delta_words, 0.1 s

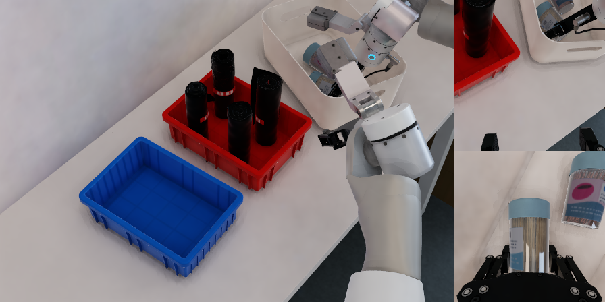R 225 1014 978, -26 95 19, 59 0 81, 44. L 189 797 697, -4 70 71, 91 -27 32, 66. Camera 1048, 0 78 63, 100 0 0

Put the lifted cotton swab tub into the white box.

R open 22 L right 0 open 1
